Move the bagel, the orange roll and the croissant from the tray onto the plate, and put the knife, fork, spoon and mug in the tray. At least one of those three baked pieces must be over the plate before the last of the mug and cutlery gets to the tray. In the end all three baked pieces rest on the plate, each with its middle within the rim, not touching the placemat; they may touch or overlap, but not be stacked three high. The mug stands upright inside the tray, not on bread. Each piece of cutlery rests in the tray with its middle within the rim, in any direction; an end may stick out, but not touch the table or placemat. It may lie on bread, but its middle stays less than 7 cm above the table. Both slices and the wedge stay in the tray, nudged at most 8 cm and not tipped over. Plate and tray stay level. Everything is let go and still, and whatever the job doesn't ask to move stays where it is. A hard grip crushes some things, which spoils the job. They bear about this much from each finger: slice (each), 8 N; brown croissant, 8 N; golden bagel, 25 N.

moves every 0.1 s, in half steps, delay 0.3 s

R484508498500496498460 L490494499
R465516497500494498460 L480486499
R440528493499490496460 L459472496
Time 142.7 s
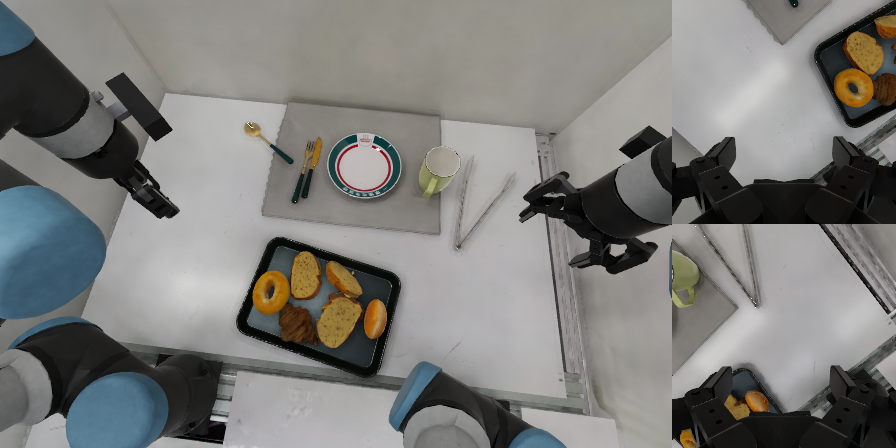C570 R581613283497600498565500424085 L429613302500600498567499426085

R428536491499488494472 L445462496
R407546488499482492488 L426450495
R395552487497480492495 L416444494
R381558485497478492500 L412442493
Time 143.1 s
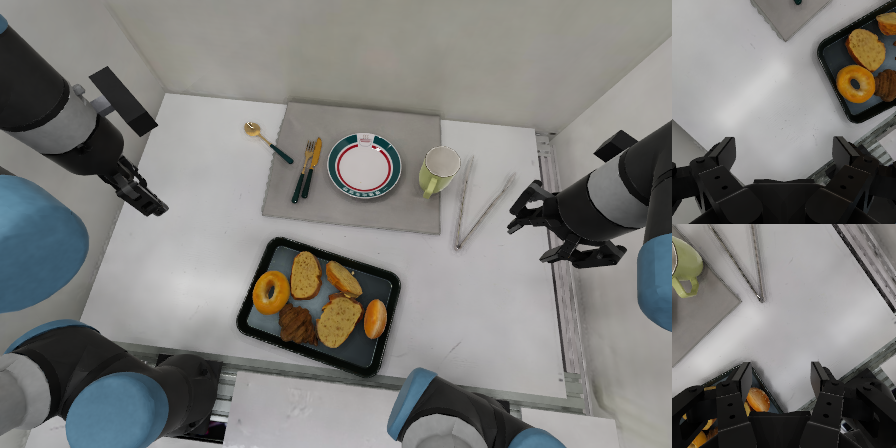C570 R572616282499600498569499428044 L423609302501600499567499426085

R376562484497478490500 L412442493
R372566483499478490500 L420448494
R372566483497478490500 L426452495
R372566483497476490500 L447468496
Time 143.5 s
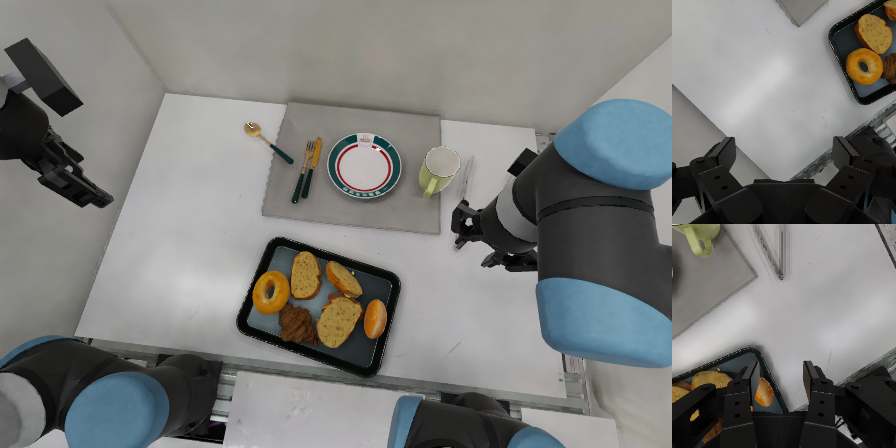C570 R551626280505600497578494438040 L408598301501600499567499426085

R372564483496476488500 L461476496
R374564482498476488500 L481492497
R374564484496478488500 L491496497
R374564484497476490500
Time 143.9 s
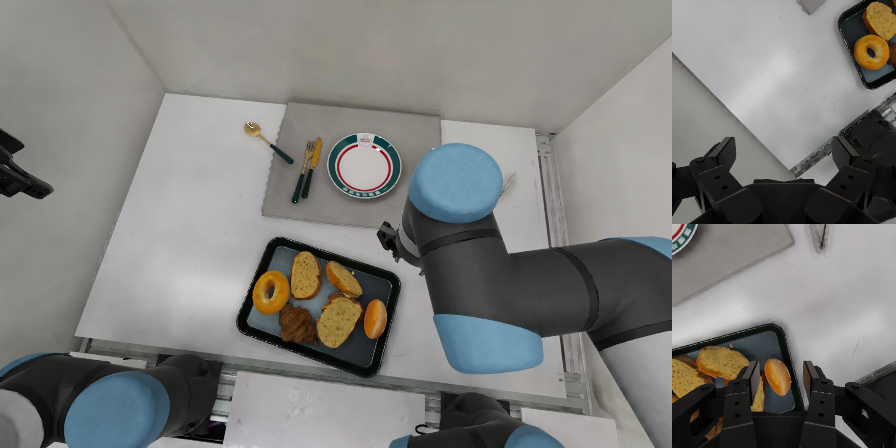C570 R531636278511599497585490449040 L398591300501600499567499426085

R374562484497476490500
R376560484499478490500
R381558487499478490500
R391556488499480490500
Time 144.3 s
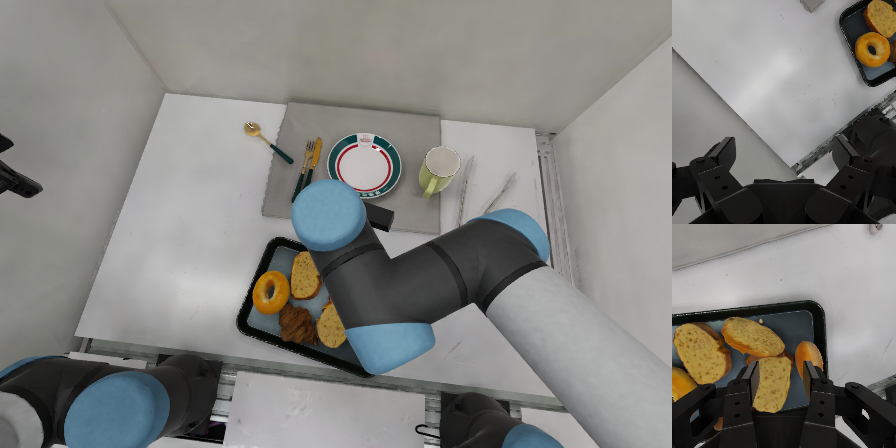C570 R504648275518598498592483464040 L397590300501600499567499426085

R399552489499480492500
R411544489499484492500
R418540490499486492500
R432534492499490494500
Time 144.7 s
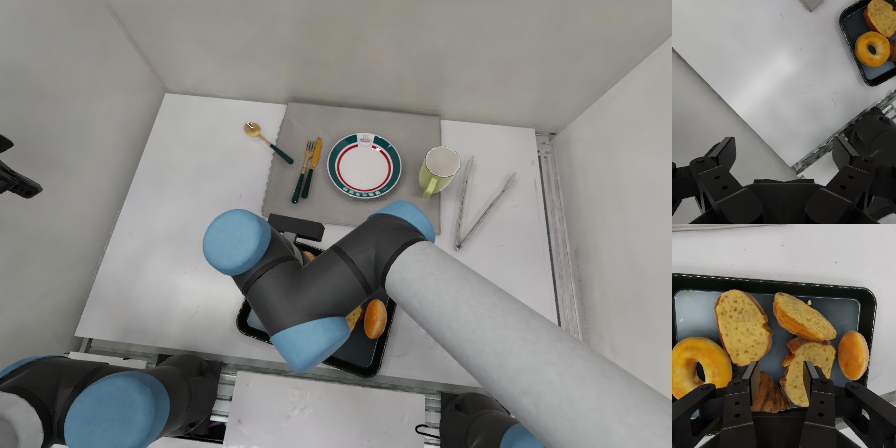C570 R484658273524597500594477476040 L396590300501600499567499426085

R440532493499492496500
R456526492
R463522493
R481514495
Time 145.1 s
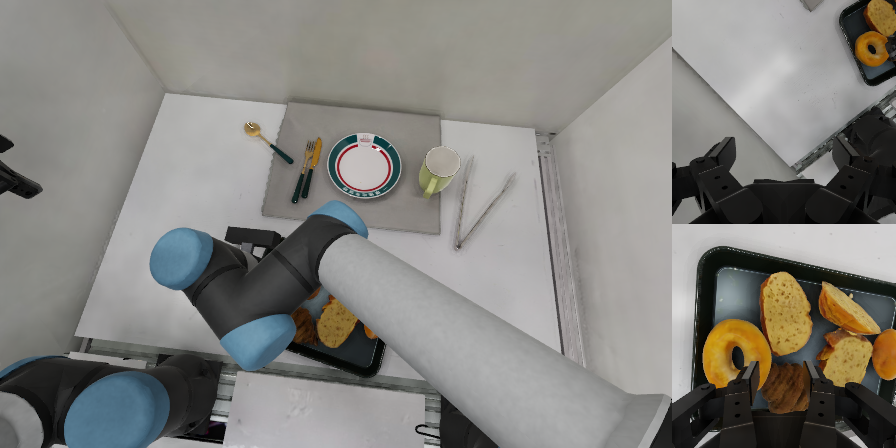C570 R470664272527596502595474483040 L396590300501600499567499426085

R491508497
R502504498
R502504498
R502504498
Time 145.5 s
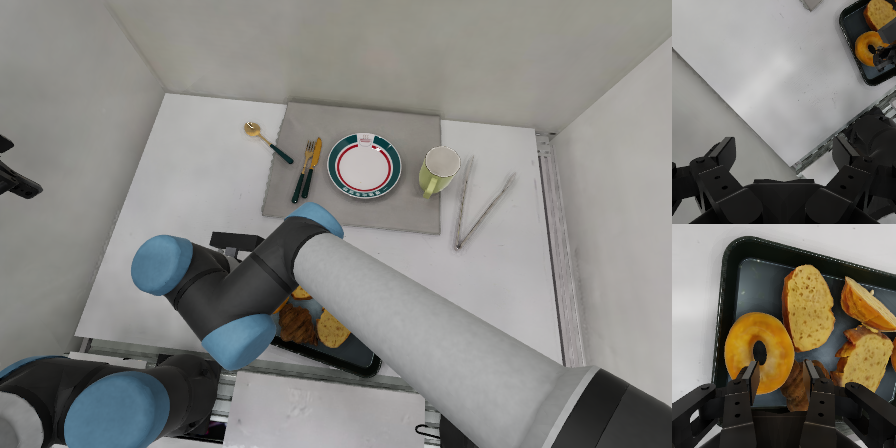C570 R465666271527596502595474484040 L396590300501600498567499426085

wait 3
R504516499500502500500
R508532499
R512550498500504500500
R516556500500504500500
R516554502
R514548502
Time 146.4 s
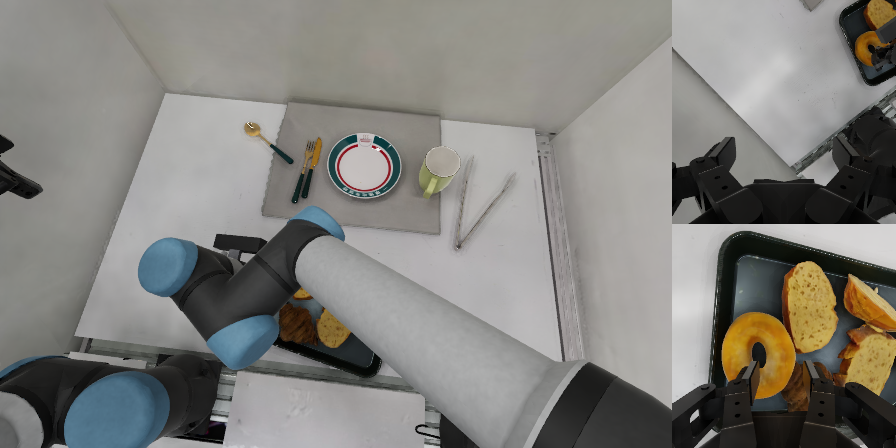C570 R466671271527596502595474483040 L396590300501600498567499426085

R510536502
R508528501
R506514501
R504506501
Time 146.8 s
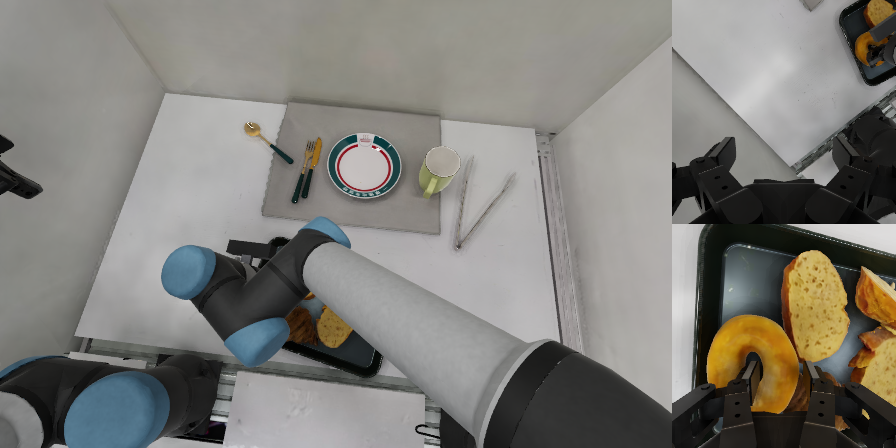C570 R469680271527596502595474482040 L396590300501600498567499426085

hold
hold
hold
R502498502500500500491
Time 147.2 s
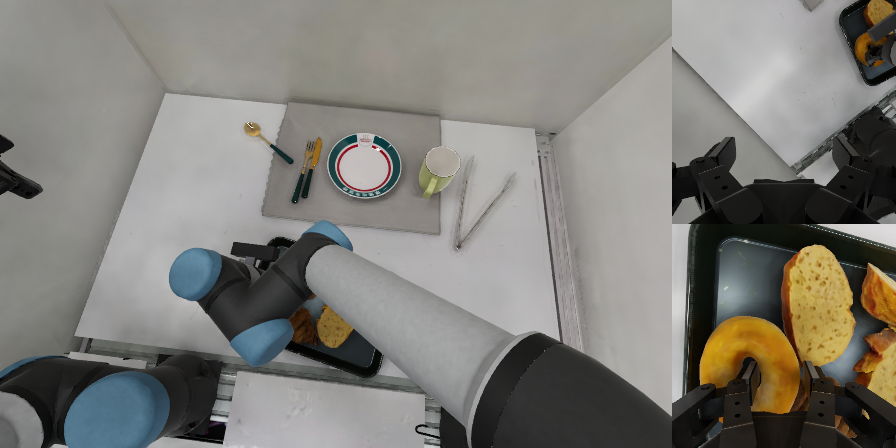C570 R469682271527596502595474482040 L396590300501600498567499426085

R500498502500500500491
R500498500500500500491
hold
R500490500
R500482500
R500468500
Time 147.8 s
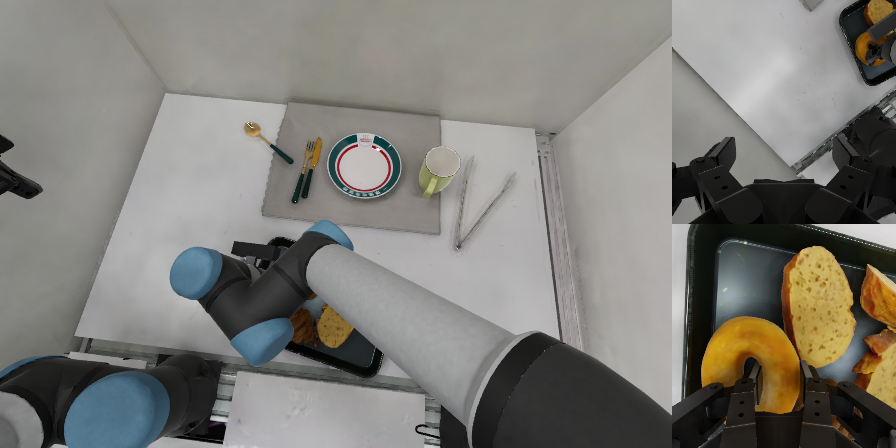C570 R469682271527596501595474482030 L396590300500600498567499426085

R498458502
R496448503
R496446503
R498448502
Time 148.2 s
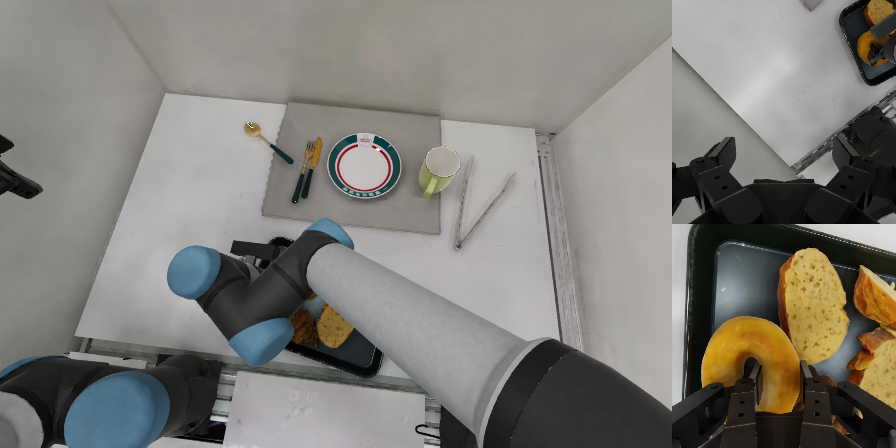C570 R470678271527596501595473482030 L396590300500600498567499426085

R498452502
R498470502
R496484503
R496496503
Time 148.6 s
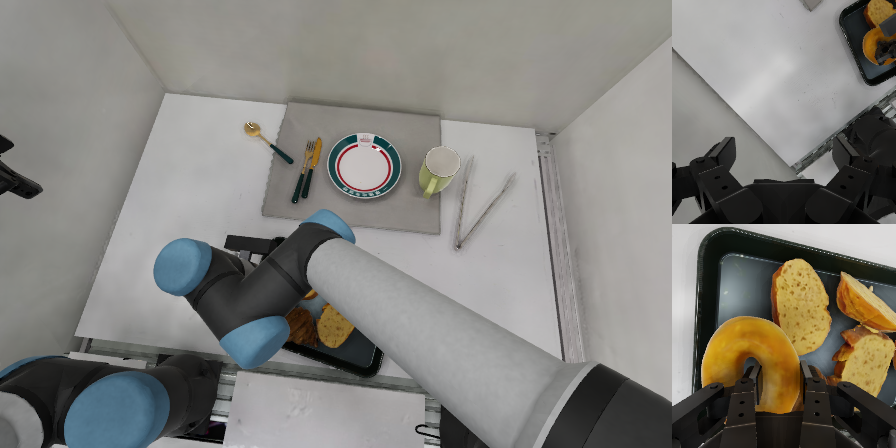C570 R470669271528596501595473482030 L396590300500600498567499426085

R498496500
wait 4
R509498519502506502500
R518498538504510501500
R534498566507516505500
R542498577509518505500
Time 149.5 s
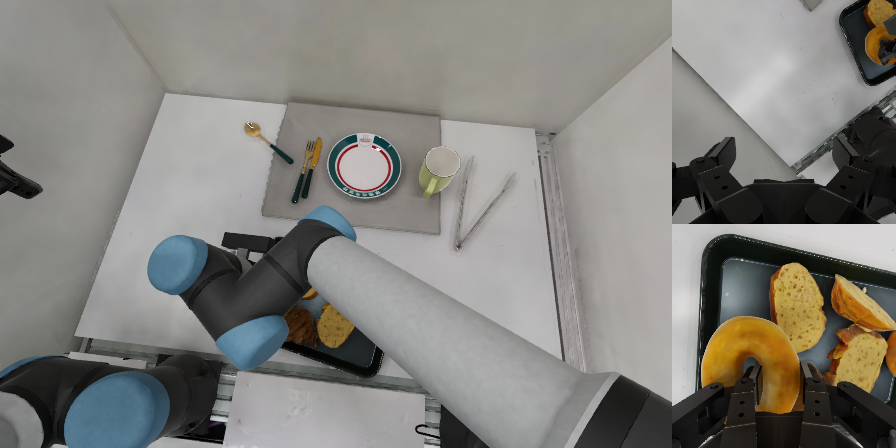C570 R470668272527596501595474481030 L396590300500600498567499426085

R556500601511524508500
R564500614513526508500
R572502627515530508500
R574502630515530508500
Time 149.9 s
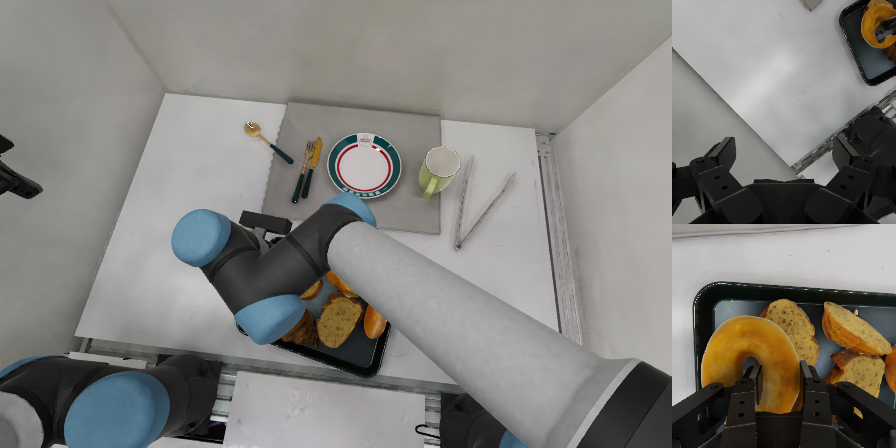C570 R477667285524597504593478469030 L396590300500600498567499426085

R574502632515532508500
R574502632516532510500
R572502633516532510500
R575502634516532510500
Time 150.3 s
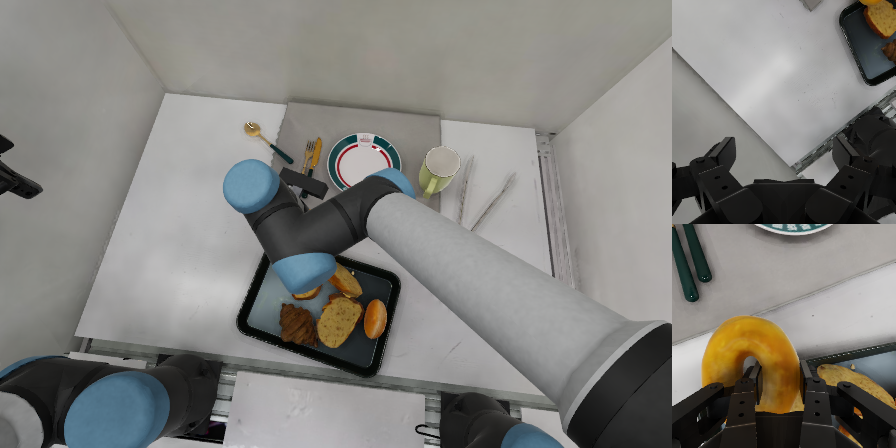C570 R490667309520598509586487450030 L396590300500600498567499426085

R573502635516532510500
R572504633516532510500
R567506623514528510500
R564506616513526508500
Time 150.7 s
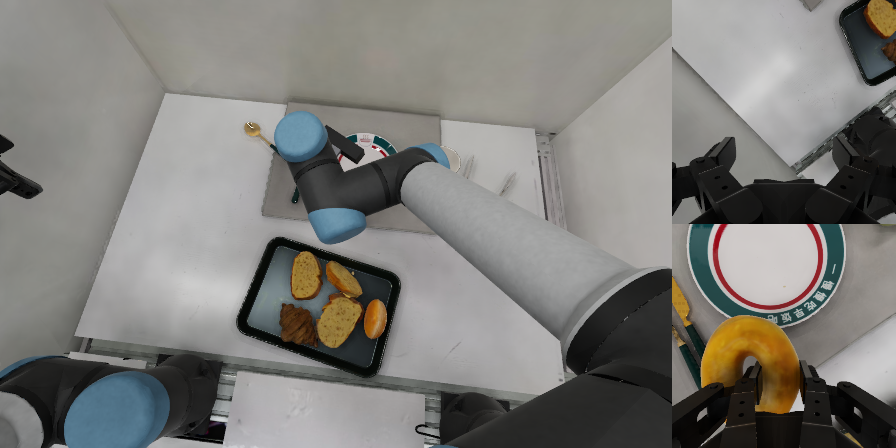C570 R503666333517597516574498433030 L396590300500600498567499426085

R555520599509520507500
R548534588507518505500
R533552562503508504500
R525560545
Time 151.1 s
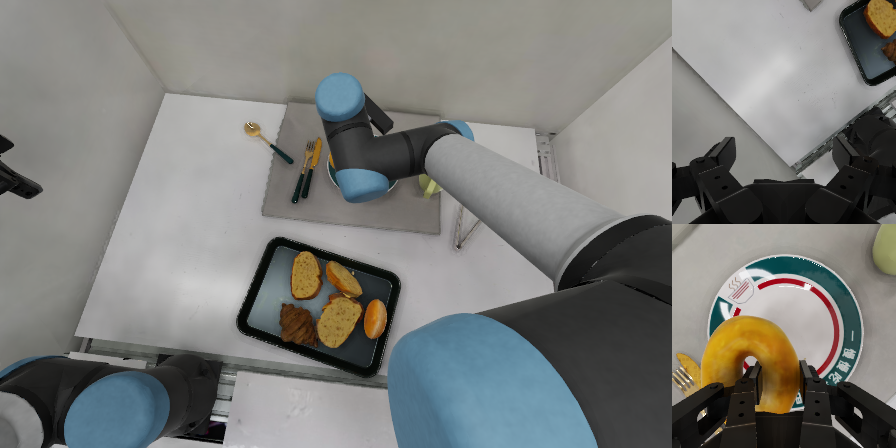C570 R515667355515596522562508422030 L396590300500600498567499426085

R513560520
R508554511
R502540502
R502532500
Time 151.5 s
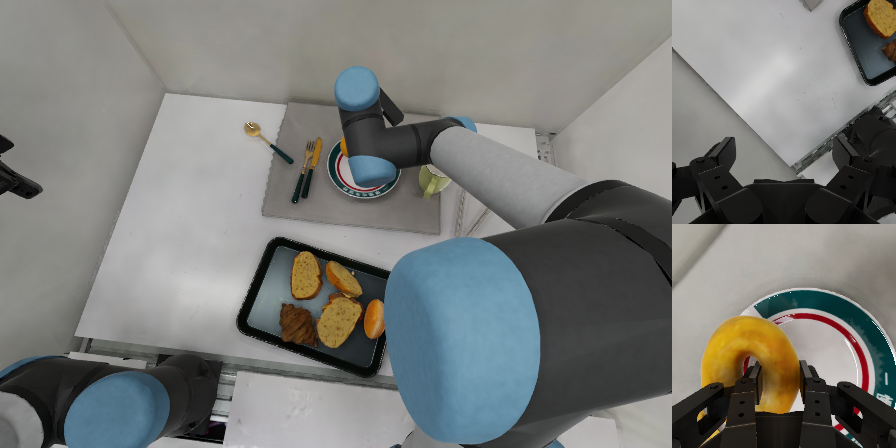C570 R520676364514596523559510420030 L396590300500600498567499426085

R500520498
R500514498
R500508498
R500506498
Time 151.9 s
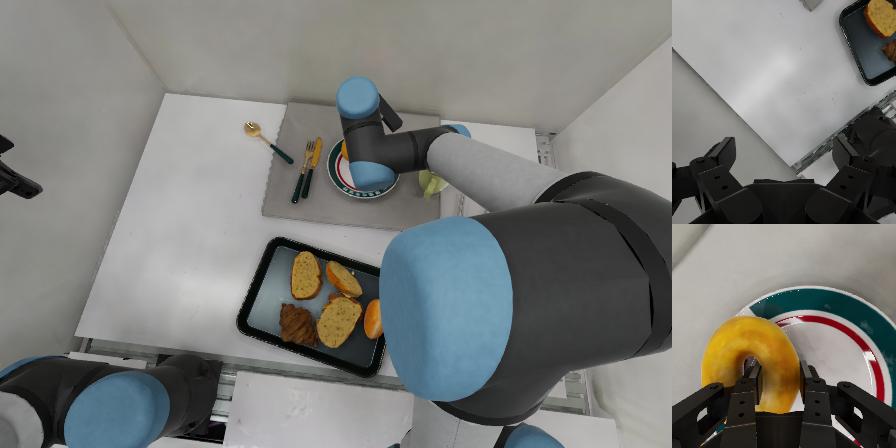C570 R520681364514596523559511420030 L396590300500600498567499426085

R500506498
R500506500
R502504500
hold
hold
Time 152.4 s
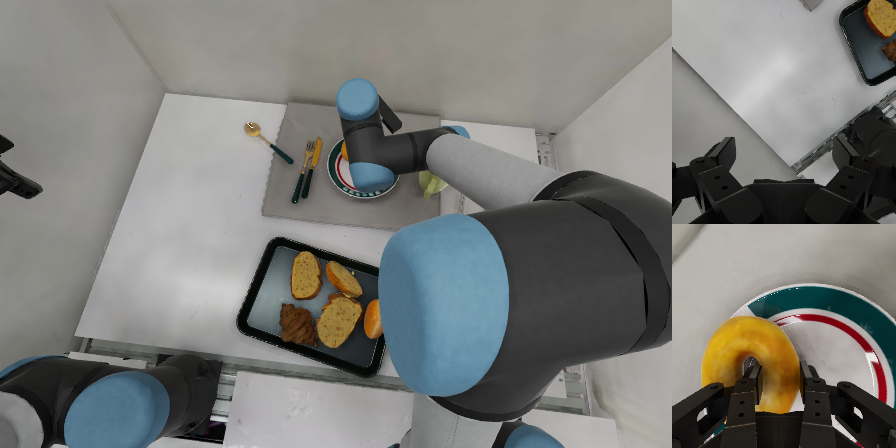C570 R520681364514596523559510420030 L396590300500600498567499426085

hold
hold
R502498498500500500514
R503498495500500500514
R499482492500500500513
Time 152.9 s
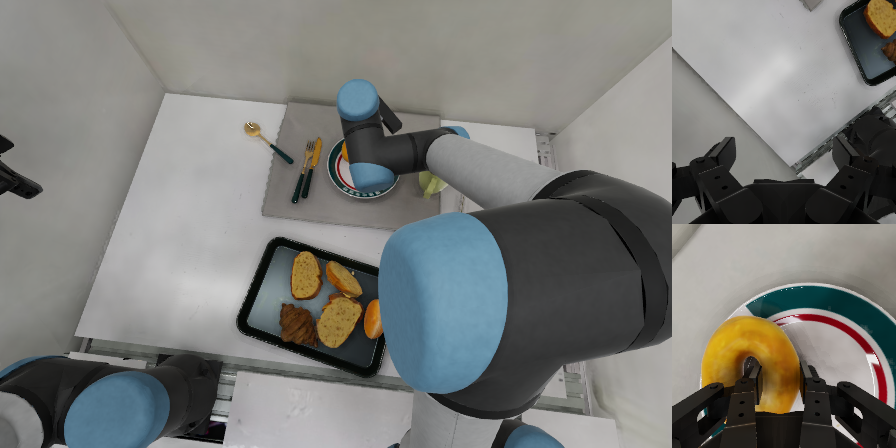C570 R520682364514596523559510420030 L396590300500600498567499426085

R495464491
R485440484498496500500
R476426477496490501500
R447422459490474501500
